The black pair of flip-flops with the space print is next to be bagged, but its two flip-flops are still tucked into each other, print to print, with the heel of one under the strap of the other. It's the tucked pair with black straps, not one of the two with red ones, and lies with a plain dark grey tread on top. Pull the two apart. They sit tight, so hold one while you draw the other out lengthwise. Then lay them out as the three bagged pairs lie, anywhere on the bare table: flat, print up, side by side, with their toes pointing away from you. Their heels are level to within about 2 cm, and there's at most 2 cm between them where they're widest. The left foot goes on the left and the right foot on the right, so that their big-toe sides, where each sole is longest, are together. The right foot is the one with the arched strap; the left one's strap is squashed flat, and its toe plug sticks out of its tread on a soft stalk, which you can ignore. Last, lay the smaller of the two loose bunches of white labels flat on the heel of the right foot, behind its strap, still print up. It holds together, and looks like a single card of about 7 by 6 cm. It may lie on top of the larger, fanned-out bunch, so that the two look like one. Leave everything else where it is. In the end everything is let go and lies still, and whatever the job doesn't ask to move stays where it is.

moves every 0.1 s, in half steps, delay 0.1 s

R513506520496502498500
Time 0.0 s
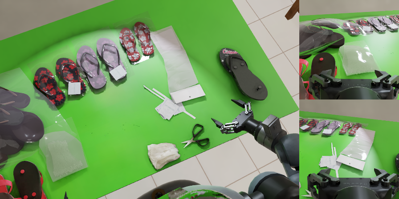C571 R559767333444557560574501567103e624721202 L412772259485561578598499519104e489734139

R524512541494504495500
R548518579491510491500
R562524600487512489500e563514616
R570528615487514489500e591472641
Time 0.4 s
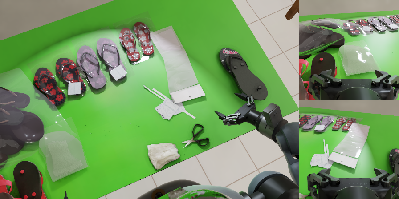C571 R565770343449563559577503564103e630724213 L412772259485561578598499519104e489734139

R575534615485514486500
R575538611483514485500
R576536612483514485500e563412652
R572542607485512486500e539422642
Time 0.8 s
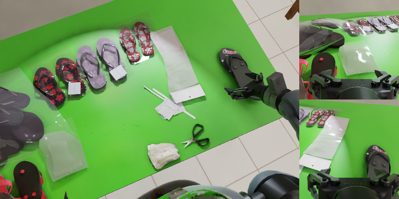C571 R577774364459571557582502557103e645715239 L412772259485561578598499519104e489734139

R568544605487512487500
R548546584489510490500
R528542570493508492500e500440598
R507540544497504496500e499432582
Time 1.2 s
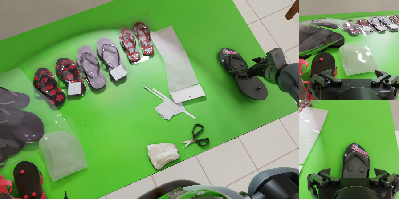C571 R588783385469580552587501550103e650703266 L412772259485561578598499519104e489734139

R504536529
R503526508
R504508504e499484515
R502498505e500488509
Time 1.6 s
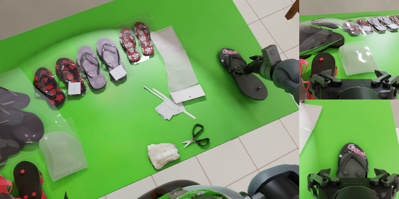C571 R588789389471581551587500549103e650694277 L412772259485561578598499519104e489734139

hold
hold
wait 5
R497520510
R495540520
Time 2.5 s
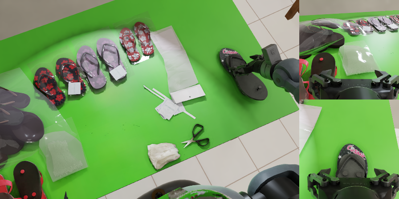C571 R587790390471580552587500549103e649693279 L412772259485561578598499519104e489734139

R492552530
R488554537e477574520
R481538533
R486524524
